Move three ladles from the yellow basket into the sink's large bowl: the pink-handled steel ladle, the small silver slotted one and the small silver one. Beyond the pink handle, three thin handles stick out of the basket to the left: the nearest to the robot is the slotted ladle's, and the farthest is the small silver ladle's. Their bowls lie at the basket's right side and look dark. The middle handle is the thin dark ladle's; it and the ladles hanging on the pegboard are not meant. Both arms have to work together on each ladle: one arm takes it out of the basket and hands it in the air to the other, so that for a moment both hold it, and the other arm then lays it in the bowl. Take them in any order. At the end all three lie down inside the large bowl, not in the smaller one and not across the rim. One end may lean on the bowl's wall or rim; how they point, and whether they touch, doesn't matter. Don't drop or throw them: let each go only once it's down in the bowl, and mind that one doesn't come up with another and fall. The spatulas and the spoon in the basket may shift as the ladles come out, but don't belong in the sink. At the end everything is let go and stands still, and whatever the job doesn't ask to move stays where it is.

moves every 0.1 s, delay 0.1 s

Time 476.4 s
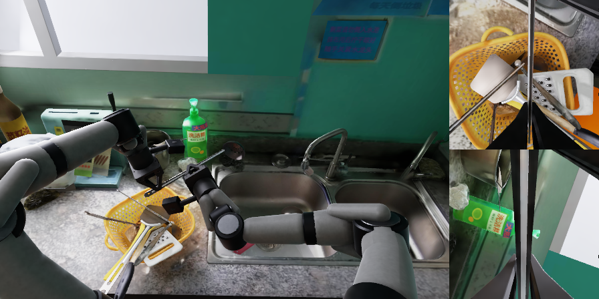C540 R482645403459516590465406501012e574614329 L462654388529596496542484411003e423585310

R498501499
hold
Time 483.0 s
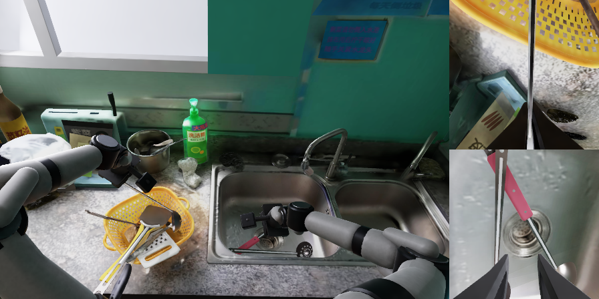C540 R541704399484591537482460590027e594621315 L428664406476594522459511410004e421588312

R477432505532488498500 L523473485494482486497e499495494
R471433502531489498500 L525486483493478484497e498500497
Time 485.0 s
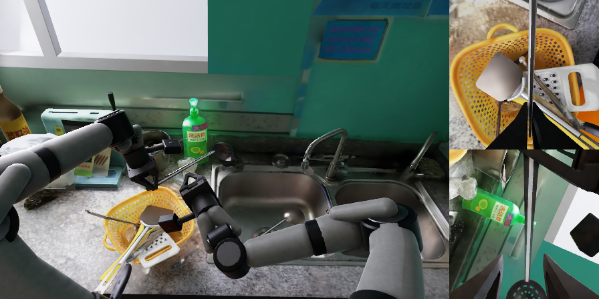C540 R484641387464518592459409502038e575607326 L459653389529596496536485408004e421587309

hold
hold
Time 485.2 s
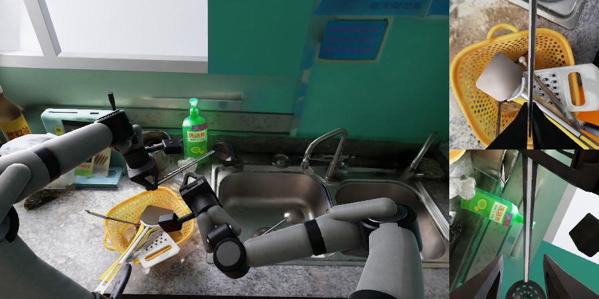C540 R484640387464517592459409501038e574607327 L459653389529596496536485408004e421587309

hold
R493501516
R485502533500500501500
R483502537
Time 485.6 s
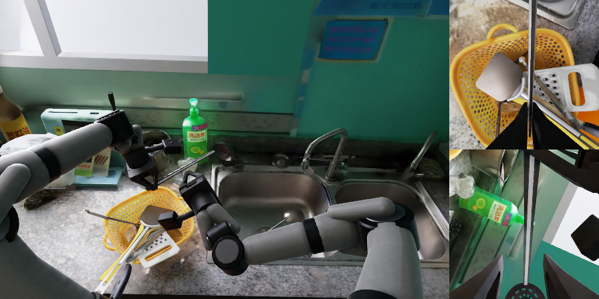C540 R482640394465515592459409499038e572608328 L459653388529596496536485408004e421587309

R485507529
R491509514497500501463
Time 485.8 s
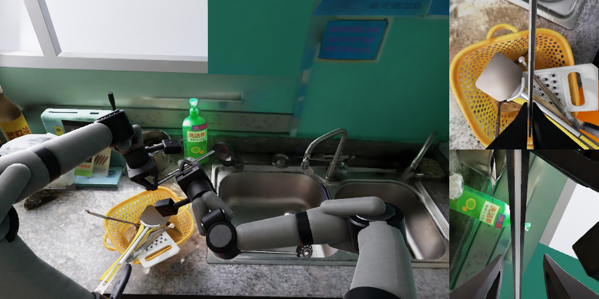C540 R479641400464515592459409499038e570610330 L459653388529596495536485408004e421587309

R497504505498500502463
R498502499498500501476
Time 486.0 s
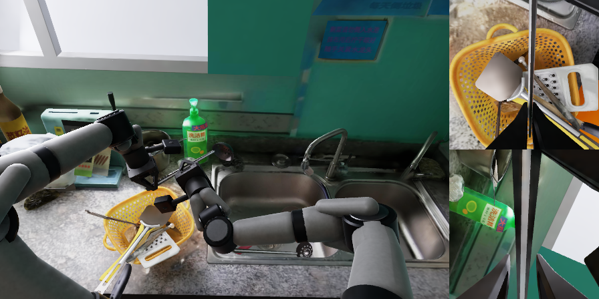C540 R479641402465515592459409500018e569611330 L459653388529596495536485408004e421587309

R498502499498500501490
R498502499498500501490
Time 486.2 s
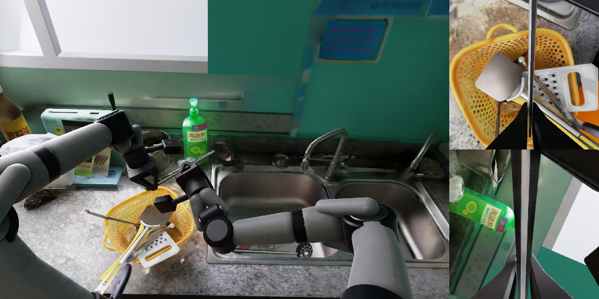C540 R479641402465515592459409500012e569611330 L459653388529596495536485408004e421587309

R498501499499500501490
hold
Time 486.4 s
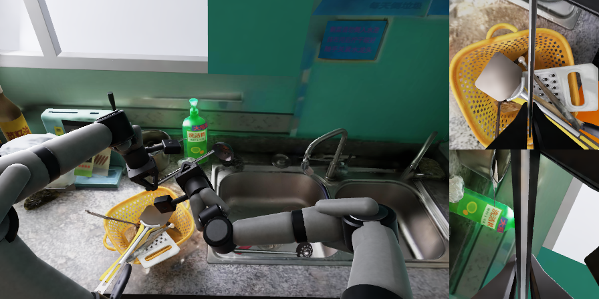C540 R479641402465516592460408500011e569611330 L459654388529596495536484408004e421587309

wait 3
L500499501501500501527
L500499501501500501527
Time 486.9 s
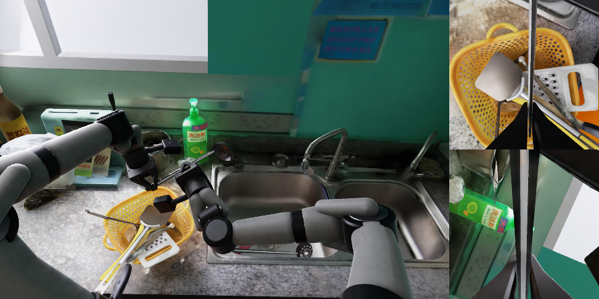C540 R478642401465516592460408500011e569612331 L459654388529596495536484408008e421587309

L500499501500500500521
hold
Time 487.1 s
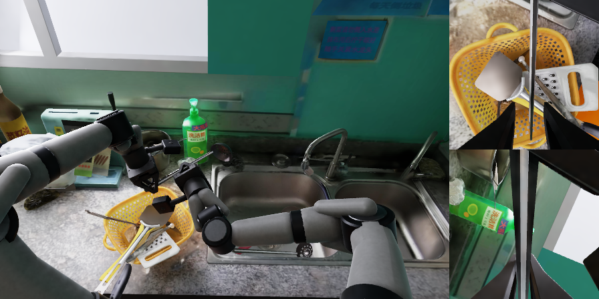C540 R478642401464516592460408500011e569612331 L459654388529596495536484408029e421587309

R516511503493501503490 L498494501
R529522505486502506490 L496488501
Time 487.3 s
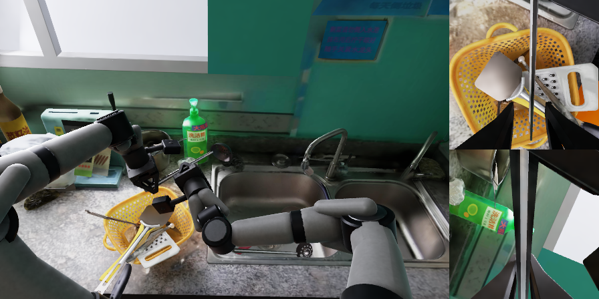C540 R478642401463518591462408503011e571613330 L459653388530595495536484408029e421587309

R549537509479505509490 L493480501
R559545511475506511490 L490476502
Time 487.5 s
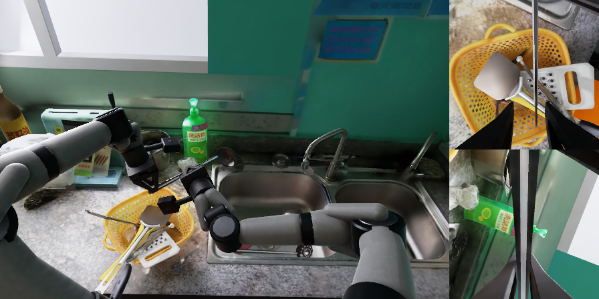C540 R486649402464529589468407517011e578616327 L458650388529595494536483408029e421586309

R563548510474506512490 L483475498501500501519
R564549510474506512490 L478476494501500500519
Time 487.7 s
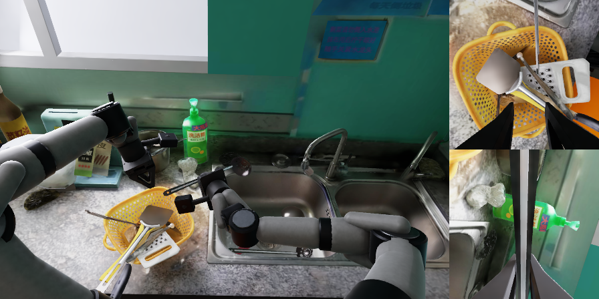C540 R497658404463541583478409535011e586620322 L455645388529596494537484408036e420584307

R562550508473506509490 L475482490501500500532
R561551507473505506490 L476488487501501500522
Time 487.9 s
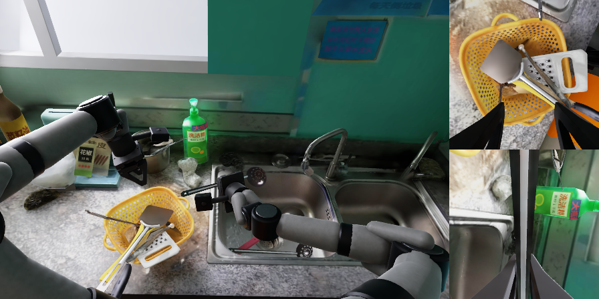C540 R508666405461553576486416552011e592621318 L450641386529596495537484409056e418584304

R561553508475505501490 L480492488501501500527
R562554508476505497490 L483492490501501499516
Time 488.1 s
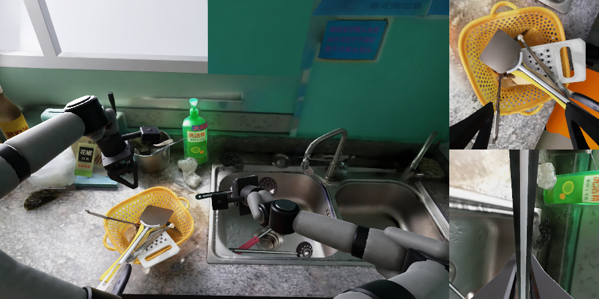C540 R519676406462564566489426566011e596622314 L445640384529596495538484409074e416584300

R557555505476502493490 L488494492501501499516
R554553505477501490490 L490496494500501500508
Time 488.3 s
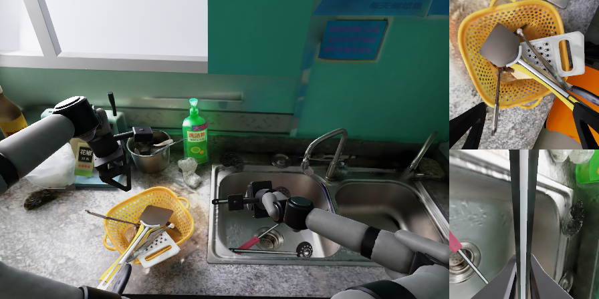C540 R530687407465576554488439578011e597622313 L443639382529596496537485409085e414585298

R553553505478501488490 L495498496500501500505
R549553504479499488490 L499499499
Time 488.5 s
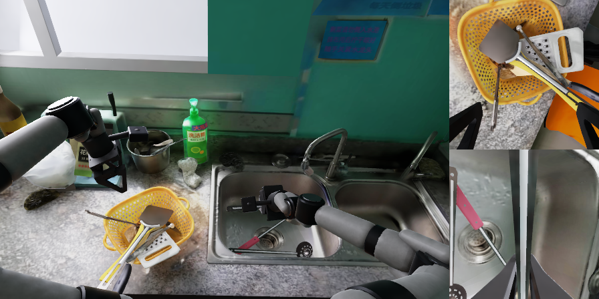C540 R542698408473587541485454587011e596623315 L441638381529596496537485409089e413585297

R538555502482498490490 Le504492498
R532558501485499492490 Le505491499
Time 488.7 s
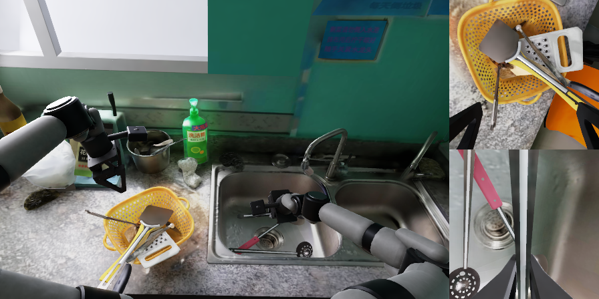C540 R551708409479593529481466592011e593627318 L441639381530595495537483409089e413584297

R515562495489499497490
R505564492492499499490 L501499501
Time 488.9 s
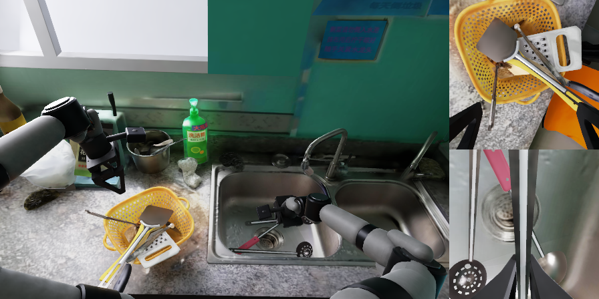C540 R554717409481595523480473594011e590631320 L441639381530595495537483409089e414583297

R500559492494499500490
R499551494496499501490
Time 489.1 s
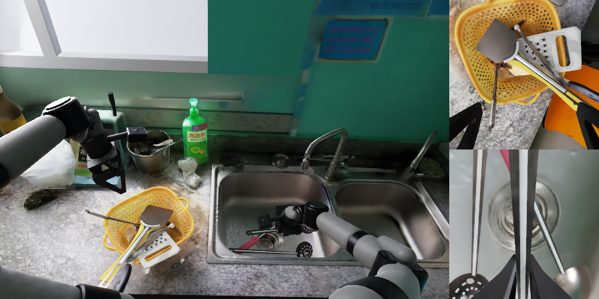C540 R555732407481597517479479596011e585639322 L442639381530595495537484408089e414583297

R498535497
R498524499 Le505492499
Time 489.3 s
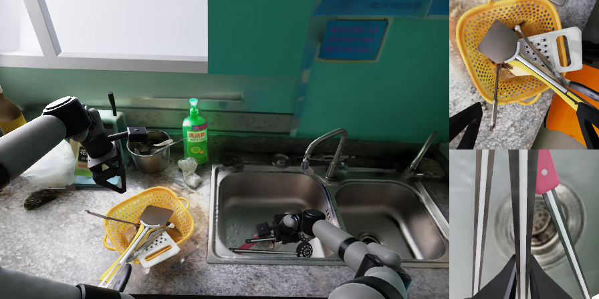C540 R555738406481597515479481596011e582643323 L442638381530595496536484408089e414583296

R499511501 Le505493500
R501503502
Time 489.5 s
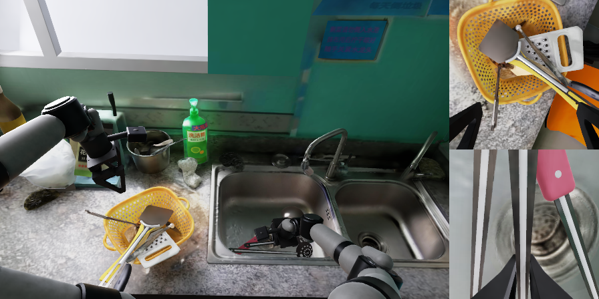C540 R555742406480597515479481596011e580645324 L441639381529595496537485408089e414582296

R502502500
R503502499
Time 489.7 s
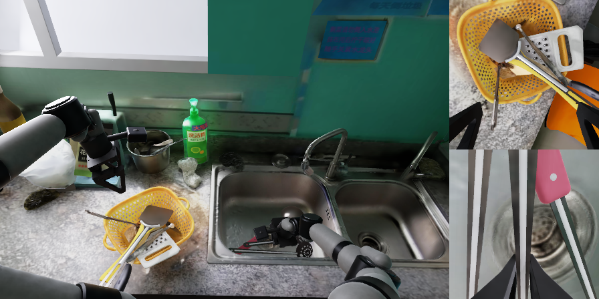C540 R554742406480597515479480596011e580645324 L441639381529596496537485408089e415581296

R504502499
R503502499
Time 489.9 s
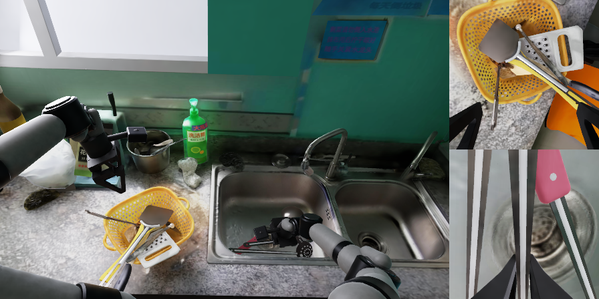C540 R554742406480597516479480596011e580645324 L441639381529596496537485408089e415581296

R502502499
R501501499
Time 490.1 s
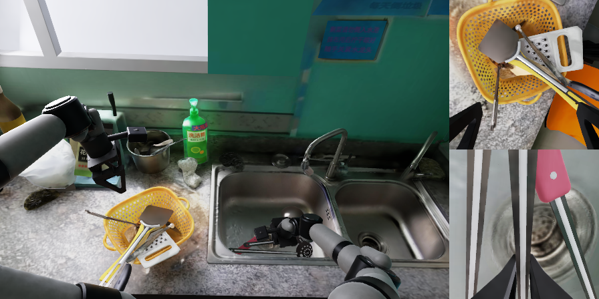C540 R554742406480597516478480596011e580645324 L441639381529596496537485408089e415581296

hold
hold
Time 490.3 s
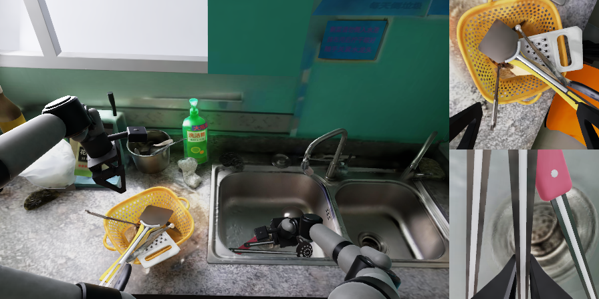C540 R555742406480597516478480596011e580645324 L441639381529595496537485408089e415581296

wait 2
R500500500500501500518
R500500500500500500518
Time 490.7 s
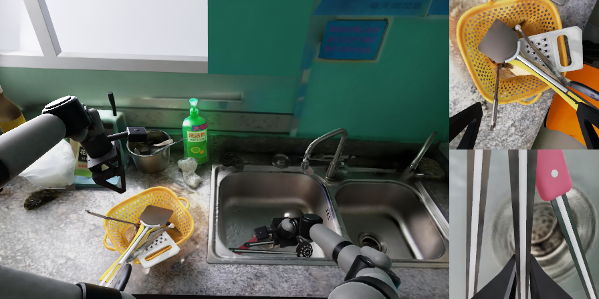C540 R555742406480597516479480596012e580645324 L441639381529595496537485408089e415581296

R499499500500500500516
hold
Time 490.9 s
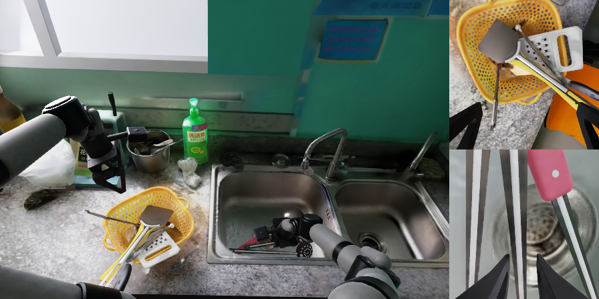C540 R555742406480597516479480596027e580646324 L441639381529595496537485408089e415581296

R503482498
R506465496
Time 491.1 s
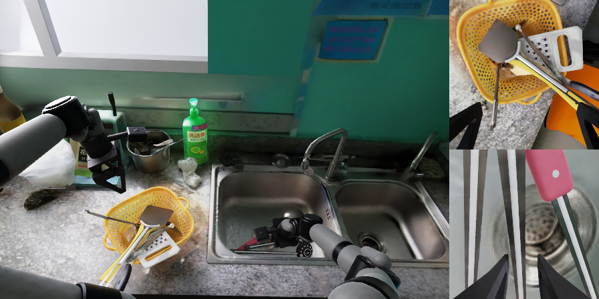C540 R554742405480597515479480596027e582644323 L441639381529595496537485408089e415581296

R509443498
R511428503
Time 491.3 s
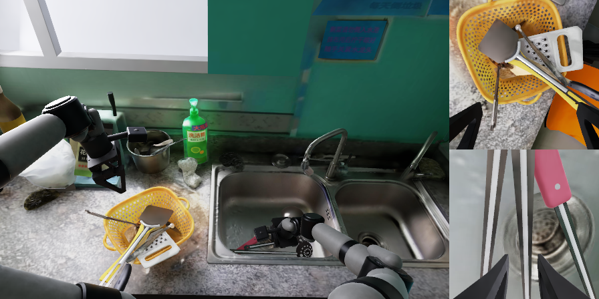C540 R554735403479597515478480596027e585640321 L441639381529595496537485408089e415581296

R504422503501500499518
R496425500501500499518
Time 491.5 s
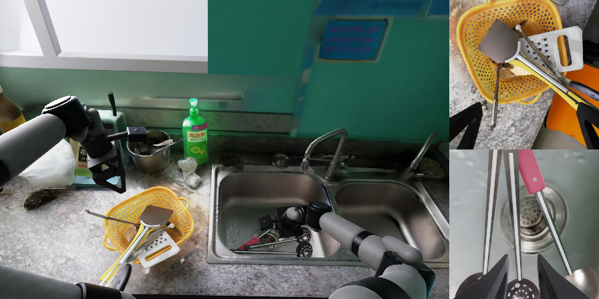C540 R555717405479596516479479595034e591630319 L441639381529595496537485408089e415581296

R490430496500500499540
R485432495500500499533
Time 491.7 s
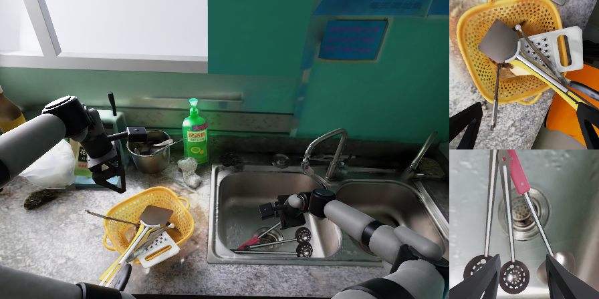C540 R552703404479596517479479595055e594622317 L441639381529595496537485408089e415581296

R487445496500500499536
R490458496500500499519
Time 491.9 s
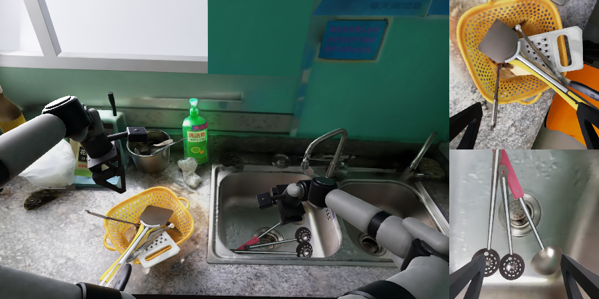C540 R549691404479596518479478595080e595616316 L441639381529595496537485408089e415581296

R497480496499500499510
R500495496
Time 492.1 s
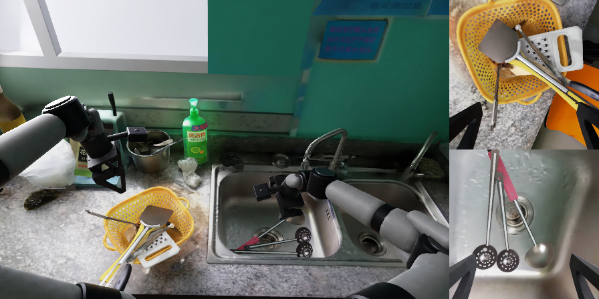C540 R548686404480596518479477595089e595613315 L441639381529595496537485408089e415581296

R501501497
R501502497
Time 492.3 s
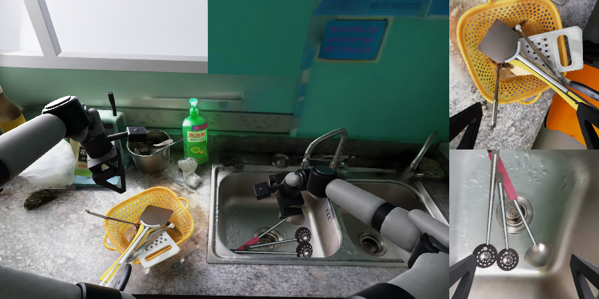C540 R548686404480596518479478595089e595613315 L441639381529595496537485408089e415581296

R501501497
R500501498
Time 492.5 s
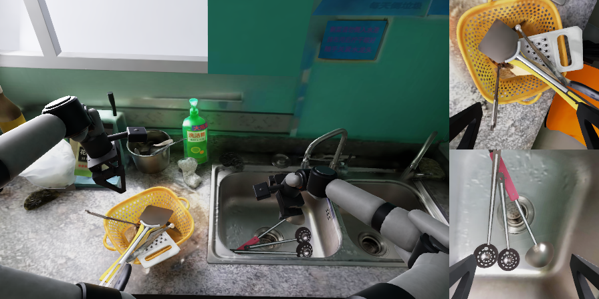C540 R548686403480596517478478595089e595613315 L441639381529595496537485408089e415581296

hold
hold
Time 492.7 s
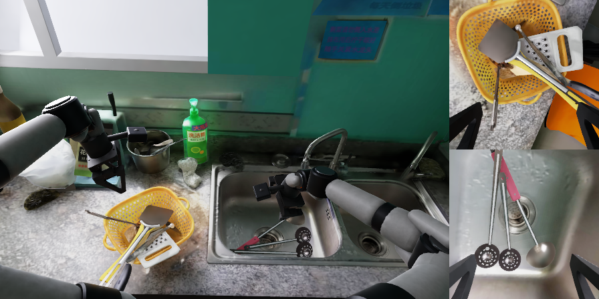C540 R548686403480597517478479595089e595613315 L441639381529595496537485408089e415581296

hold
hold
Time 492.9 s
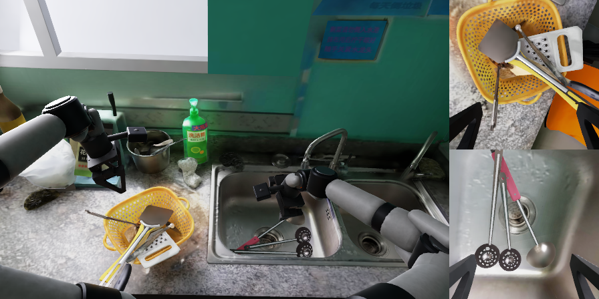C540 R548686403480597517478479595089e595613315 L441639381529595496537485408089e415581296

hold
hold
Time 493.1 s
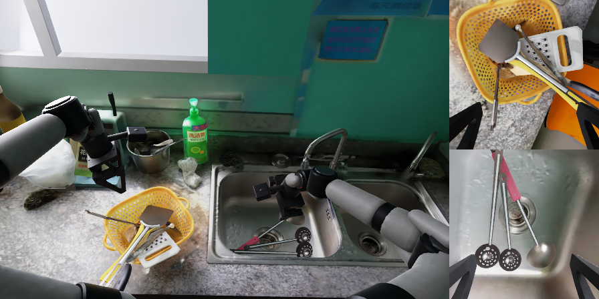C540 R548686403480597517478479595089e595613315 L441639381529595496537485408089e415581296

hold
hold
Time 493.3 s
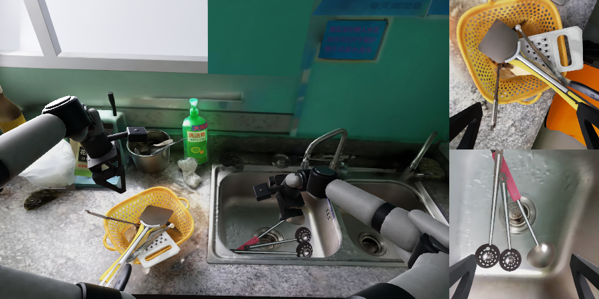C540 R548686403480597517478479595089e595613315 L441639381529595496537485408089e415581296

hold
hold
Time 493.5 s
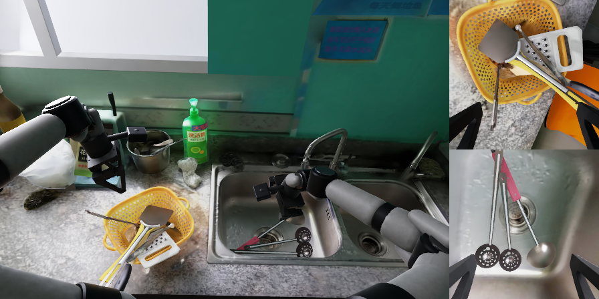C540 R548686403480597517478479595089e595613315 L441639381529595496537485408089e415581296

hold
hold
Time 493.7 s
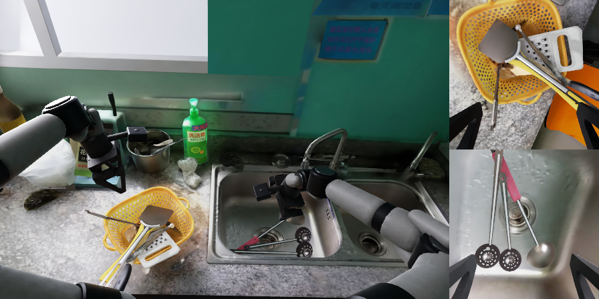C540 R548686403480597517478479595089e595613315 L441639381529595496537485408089e415581296

done
